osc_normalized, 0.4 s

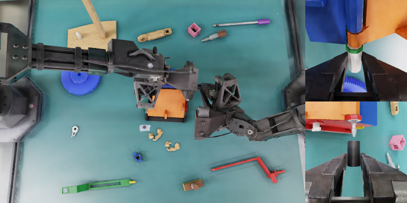R 44 -118 70, 64 47 -61, 70 -4 71, 15. L 61 56 68, 12 23 -97, -99 6 -11, 13. Camera -156 -7 792, 22 4 -97, 0 -100 -5

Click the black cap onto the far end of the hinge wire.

[0.002, 0.039, 0.008, 0.000, 0.000, 0.000, 1.00, 0.000, 0.000, 0.000, 0.000, 0.000, 0.000, 1.00]
